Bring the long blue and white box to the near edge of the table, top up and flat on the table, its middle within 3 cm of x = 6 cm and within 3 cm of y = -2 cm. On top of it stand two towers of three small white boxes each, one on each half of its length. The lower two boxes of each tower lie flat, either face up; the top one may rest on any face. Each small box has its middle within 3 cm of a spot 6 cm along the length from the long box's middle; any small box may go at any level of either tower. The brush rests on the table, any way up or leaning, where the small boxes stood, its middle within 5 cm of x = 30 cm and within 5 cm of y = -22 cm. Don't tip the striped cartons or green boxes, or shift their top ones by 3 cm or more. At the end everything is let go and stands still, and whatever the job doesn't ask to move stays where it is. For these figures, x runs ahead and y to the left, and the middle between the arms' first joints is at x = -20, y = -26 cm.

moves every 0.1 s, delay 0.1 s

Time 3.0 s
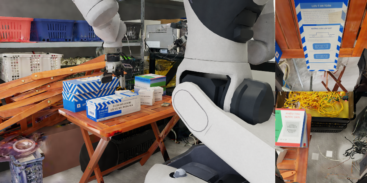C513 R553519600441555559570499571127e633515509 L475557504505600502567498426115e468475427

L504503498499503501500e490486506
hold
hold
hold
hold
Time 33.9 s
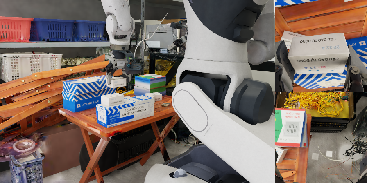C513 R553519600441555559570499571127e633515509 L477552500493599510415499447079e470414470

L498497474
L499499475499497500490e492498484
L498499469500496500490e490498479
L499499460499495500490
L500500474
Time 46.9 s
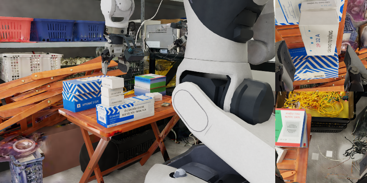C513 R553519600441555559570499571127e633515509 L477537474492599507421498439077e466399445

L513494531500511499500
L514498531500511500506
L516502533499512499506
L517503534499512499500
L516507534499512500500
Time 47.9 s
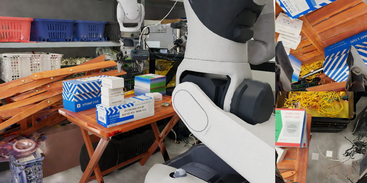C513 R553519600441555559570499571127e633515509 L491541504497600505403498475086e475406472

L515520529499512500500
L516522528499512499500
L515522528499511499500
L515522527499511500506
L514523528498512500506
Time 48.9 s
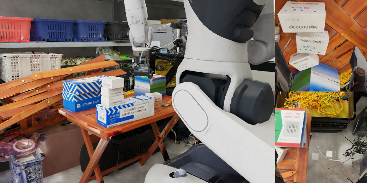C513 R553519600441555559570499571127e633515509 L504563531498600500401498516094e491428494

L506512512499505500506
L506512512499506500506e504519502
L507512512500506500500e502519501
L508509510500504499500
L507507508499503500500
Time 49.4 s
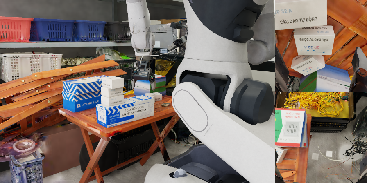C513 R553519600441555559570499571127e633515509 L506568537498600499403498526099e494437497

L506506507500503500500
L505506506
L504506505500502500500e498512498
L504506505499503500500e498514497
L506505505
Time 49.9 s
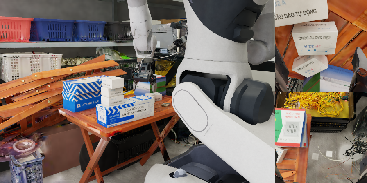C513 R553519600441555559570499571127e633515509 L508571540497600498405497531099e496441497

L505503504
L504502501
L503501500
L503501500
L503501500
L503501500
L502500501
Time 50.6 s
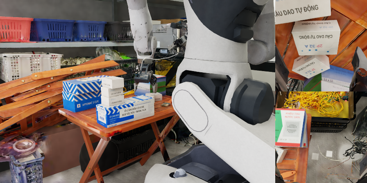C513 R553519600441555559570499571127e633515509 L508572541497600498405498531099e496444497

hold
hold
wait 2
L501515503500501500506
L502529506500501500506
L501526502
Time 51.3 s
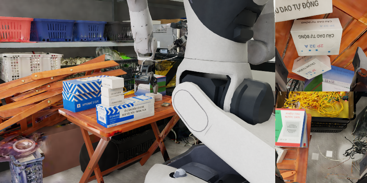C513 R553519600441555559570499571127e633515509 L509575543498600498405498532103e498447497

L499519502
L498516504e503523494
L499511501500500500460e500516495
L502504500500498499460
L499500501500499500472
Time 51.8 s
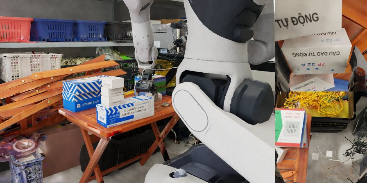C513 R553519600441555559570499571127e633515509 L510584543498600498405498532088e501458495

L499500501500500500483
L500500500500500500483
L500500500500500500483
L500490499
L499481499
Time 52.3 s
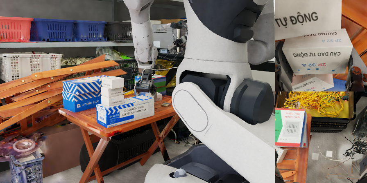C513 R553519600441555559570499571127e633515509 L510583543498600497405499532083e500456495

L495469496
L493462491
L496475493e481476495
L499490499e490494496
L502499500
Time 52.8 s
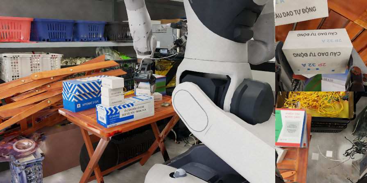C513 R553519600441555559570499571127e633515509 L508571541497600498405498532083e493444495

hold
hold
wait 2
L499487495500492500490
L499475490500484500490
L497472483501482500490
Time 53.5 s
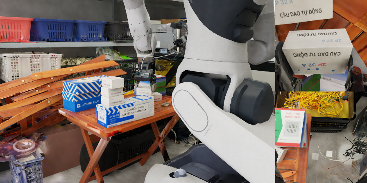C513 R553519600441555559570499571127e633515509 L508568539498600497403498524083e490442493

L496477477501483500490
L495485470500483499490
L494489469500482499490
L494493467500482500490
L494495467500482500490
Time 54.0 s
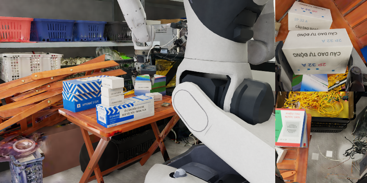C513 R553519600441555559570499571127e633515509 L505560526498600497400498490083e478434485

L495497466500482499490
L494499466500482499490
L496500465499482499490
L496500465499482499490
L496500465500482499490
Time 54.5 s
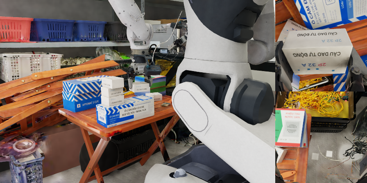C513 R553519600441555559570499571127e633515509 L501559509499600497409498458083e467435471

L496501465500482500490
L498504468500488499490e490502479
L499507471500494499490e495498489
L496511482
L498513493
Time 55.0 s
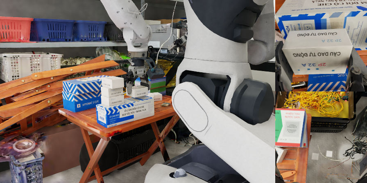C513 R553519600441555559570499571127e633515509 L499561494500600498421499439083e461437460

L500509499499500500524
L500504499499500500524
L500500499500500500519e503493508
L501498499e503491509
L498480499
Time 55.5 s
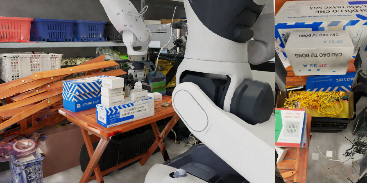C513 R553519600441555559570499571127e633515509 L499564493501600497421499438105e462437461

L500465499
L500474501
L500490502e501489502
L500499500
hold
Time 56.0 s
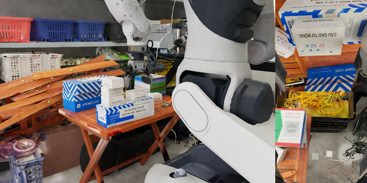C513 R553519600441555559570499571127e633515509 L499554493500600497421499439106e461430460

hold
hold
L503499514501502501500
L507499529502504502500
L507498531503504502500
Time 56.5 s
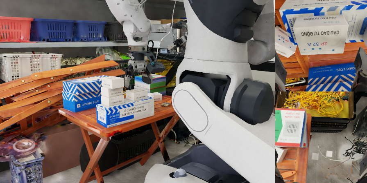C513 R553519600441555559570499571127e633515509 L499554497499600498420498440106e463429463

L508501530503504502500
L510504532503504502500e518500529
L511504533503504501500e520499531
L508505534503504503500
L508508534503504503500
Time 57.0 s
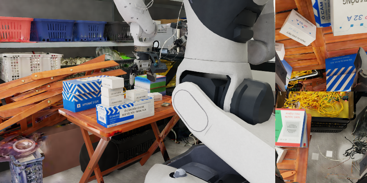C513 R553519600441555559570499571127e633515509 L504555513496600504416498446106e470430476

L512509532503504501500
L512510531503504501500
L513511532503504502500e522509522
L514511531503504502500e523509522
L512512530503504502500
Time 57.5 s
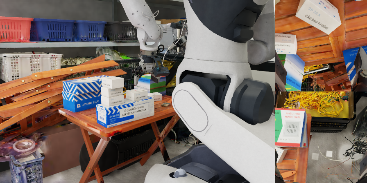C513 R553519600441555559570499571127e633515509 L509560530493599510412498452106e479435486

L512514530503504501500
L512513529503504501500
L512513529503504502500
L512514529503504502500
L512513527503504501500
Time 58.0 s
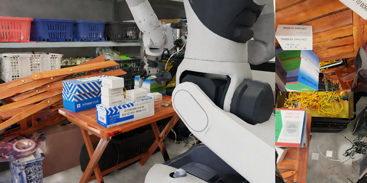C513 R553519600441555559570499571127e633515509 L515566545490598516409498459106e490442493

L507509516502502501500
L505507513502501501500
L505507513501502501500
L506506513501502500500
L505505511e505512500
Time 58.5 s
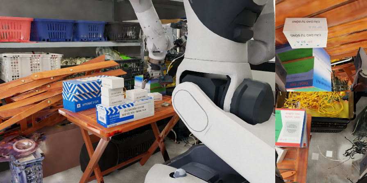C513 R553519600441555559570499571127e633515509 L519569555490597520407498463106e497447497

L504505508501501500500e502512498
L505504507
L504504506500501500500
L504503507
L503504505501501500500
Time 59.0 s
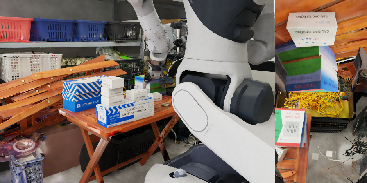C513 R553519600441555559570499571127e633515509 L520571559490597522406498465106e500451497

L502503505e500509497
L502503502e498508497
L503502499
hold
hold
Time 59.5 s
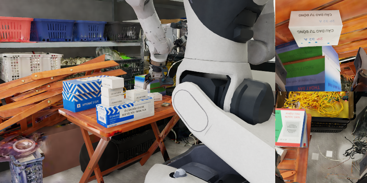C513 R553519600441555559570499571126e633515509 L521572561490597523406498466106e501454496

hold
L500515502
L499530505
L499526503
L498518501
L498515503
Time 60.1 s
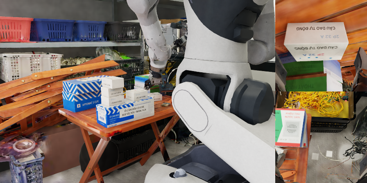C513 R553519600441555559570499571126e633515509 L521580562490597523406499466106e505461496

L499511501500500500460
L500504500500500500460e500508496
L499500500500501500471e498504497
L500501500500499499482
L501500500500500500482
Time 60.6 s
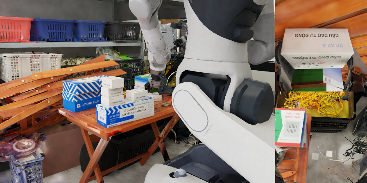C513 R553519600441555559570499571126e633515509 L520583563490597523406498466083e507465494

L500500500500500500482
L500491491
L500481482
L499468473
L501461466
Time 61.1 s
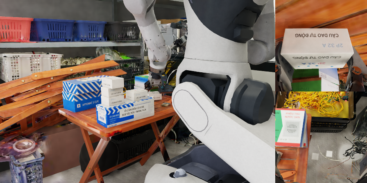C513 R553519600441555559570499571126e633515509 L519579557489597523406498465083e501460494

L502475479
L503490495
L501497502
L500498502
L500498503
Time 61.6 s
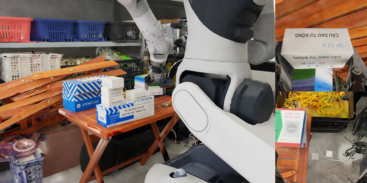C513 R553519600441555559570499571126e633515509 L520572550490597523406498466083e491452492

L499498503
L499498502
hold
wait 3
L494487484500497500490
L488475467500493500490
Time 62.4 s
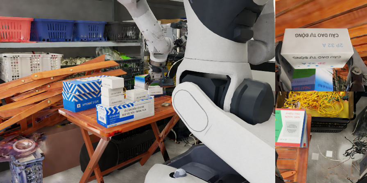C513 R553519600441555559570499571126e633515509 L519570549490597523406498465083e489451491

L487468457499492500490
L489466456499492499490e468472477
L490473461500494498490e476473481
L487480466500496500490
L487485466499495500490
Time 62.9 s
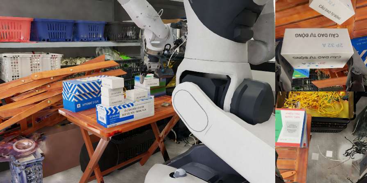C513 R553519600441555559570499571126e633515509 L512556530487597522412499453083e475440481

L493491478499497500490
L493494478500497500490e497481497
L489493472500495500490e496477495
L484493464499495501490
L490496476499497500490
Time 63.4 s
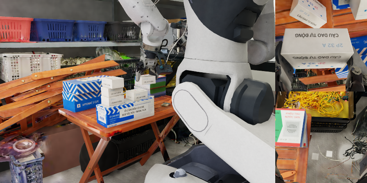C513 R553519600441555559570499571126e633515509 L506551517484597521416498446083e469433475

L491499475499497499490e497487494
L488500470500495500490e496485492
L483501463499495501490
L490501474499497500490
L490504476499498500490
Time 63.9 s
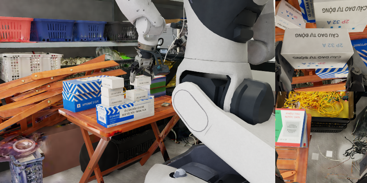C513 R553519600441555559570499571126e633515509 L501550503483597519420498440083e465429469

L489506474e496495492
L491506477e499494498
L496509490
L499513498
L500511498499499500523
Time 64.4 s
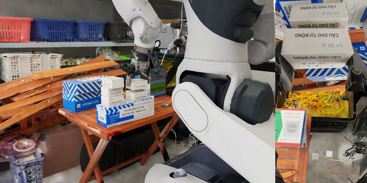C513 R553519600441555559570499571126e633515509 L497553496483597519421498439083e464428466

L500506497499499500523
L501500499500500499518
L501498499
L500482498
L500467497
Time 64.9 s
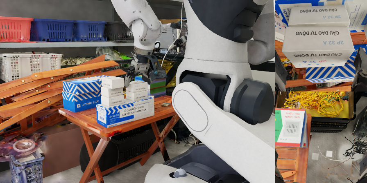C513 R553519600441555559570499571126e633515509 L497553496483597519421499439105e464428466

L500475499e502476496
L501491501e503490502
hold
L500501498
L500501498
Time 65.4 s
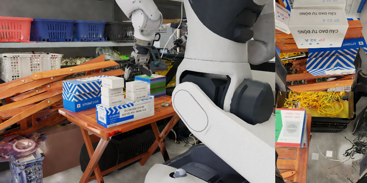C513 R553519600441555559570499571126e633515509 L497545496483597519421499439105e464421465

L500501498
L500501498
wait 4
L508497511498493499492
L517494523496487497492
L515493527499492497495
L515494527500492497490e511498518
L518494526497487497491e515498524
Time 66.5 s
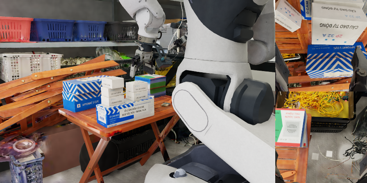C513 R553519600441555559570499571126e633515509 L502544501485598511431498428096e466423469

L513493527500492498494
L512501528500492498491
L515510527497487496491
L512508524499491497494e514506519
L508514520500490497490e513509516
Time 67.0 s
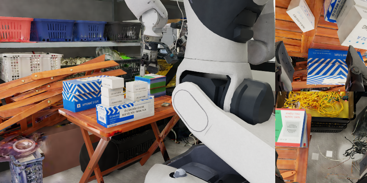C513 R553519600441555559570499571126e633515509 L510545513489599504446498416081e472425478

L505523520498487496491
L503519516499490497495
L502520513499491497491
L502523511499490497491
L501523510499490497494
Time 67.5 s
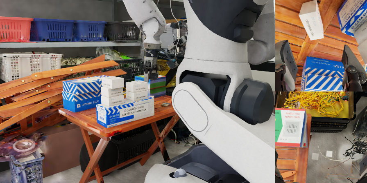C513 R553519600441555559570499571126e633515509 L513554520495600500463498407068e477433483

L501514506499494498500
L499511505500495498491
L499512504500495497491
L499512503500495498495
L498510503500495499500
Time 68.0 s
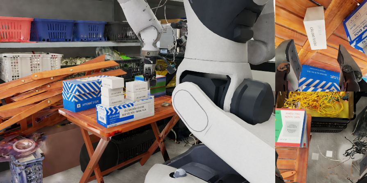C513 R553519600441555559570499571126e633515509 L513562523499600499473499404056e478440484

L499509502500496499500
L499508502500497499500
L500507502499497498500
L499507502499497498500
L499506502
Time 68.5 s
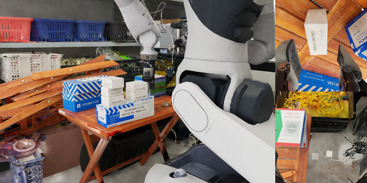C513 R553519600441555559570499571126e633515509 L512566524502600498479498402056e478443484

L500503501
hold
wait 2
L496511501500501500500
L491522502500503500500
L491526499
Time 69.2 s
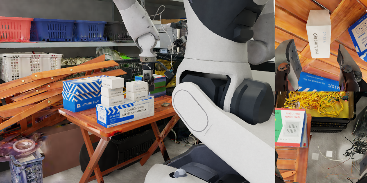C513 R553519600441555559570499571126e633515509 L511569525503600498478499402056e479446484

L493522498
L496517499
L496513500
L498507500500500500464
L499503500500500500464
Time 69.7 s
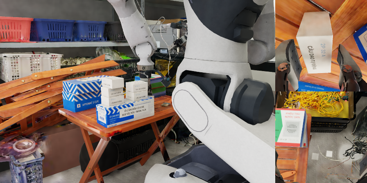C513 R553519600441555559570499571126e633515509 L509578525503600497477498403050e481452485

L500501500501500500476
L500501499500500501483
L500501499500500501483
L500501499500500500483
L499491499
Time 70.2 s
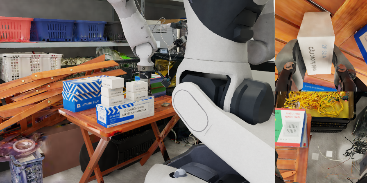C513 R553519600441555559570499571126e633515509 L509578525502600498477498403038e481452485

L499482498
L496469495
L494462491
L496474494
L498489500
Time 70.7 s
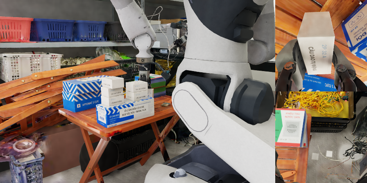C513 R553519600441555559570499571126e633515509 L507568521502600498478498403038e476444482

L500497501
L499498501
L499498501
L499498501
L499499501
L500499501
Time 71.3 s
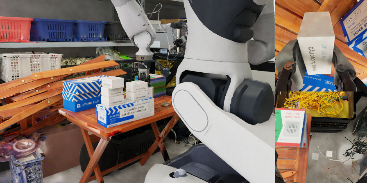C513 R553519600441555559570499571126e634515510 L507566521502600498477498403038e475441481

hold
R499504491499493498495 L501485500500506500490
R498509481497487497495 L502470499500512500490
R501508485498489497500 L501472500501511500490
R501508485498489497495 L501472497501511500490
R500509482498486496495 L502468493500513500490
R501508485498489496500 L501472494500511500490
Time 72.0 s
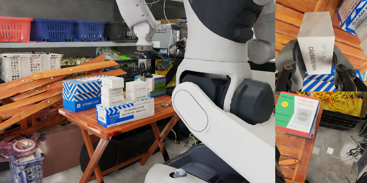C513 R552522592433560543554500584120e639514511 L508554520502600498460499408038e474431480

R500510485498489496495 L499474490500512500490e502468496
R498511481498486496495 L499471483500514500490e502463493
R500510485499489496500e516494513 L496476485500511501490
R499510485499488496495e518492516 L494482479499511500490
R498511480498485495495 L492484471499514500490
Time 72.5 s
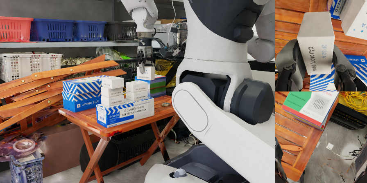C513 R552526584429565527535500594113e644512516 L507540514501600498441499419038e473417476

R499509484499488496500 L493487474499511500490e500476487
R498508485500489496495 L491493473500510500490e501480489
R496511481499486495495e513490520 L485497469500513501490
R497509485499488496500e514489522 L487500470498510500490
R498510484500487495495 L488505476499506500490
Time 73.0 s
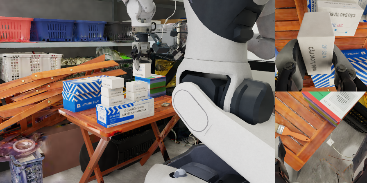C513 R550531575430571508512500599106e650508523 L502536501500600498424499435038e471408469

R496512478500483495495 L487509478500503500490
R494514475500481494493 L491513483
R495514476501481494495e503487529 L497514493
R494513476501481494492e503485532 L500510498499500500523
R496515476502481493494 L500505499499501500523
